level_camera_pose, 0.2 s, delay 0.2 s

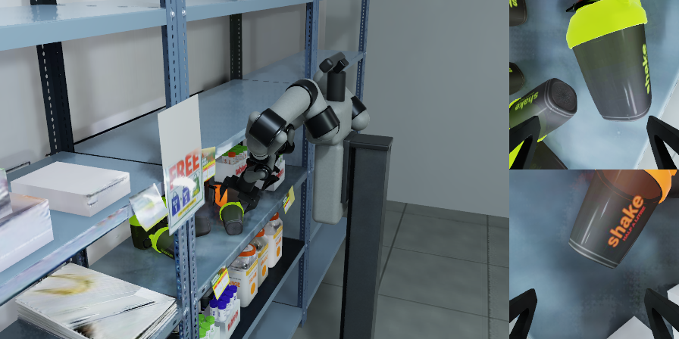R 6 756 1943, -48 88 6, -64 -40 66, 89. L -72 738 1670, -41 87 28, 88 46 -12, 89. Camera 850, 0 34 94, 100 0 0
R501689736452588506436460566089 L482684668459587528588546488089

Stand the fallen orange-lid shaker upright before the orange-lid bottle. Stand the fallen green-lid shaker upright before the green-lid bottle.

R492691732452587493451480585089 L484685672464586536593537503089
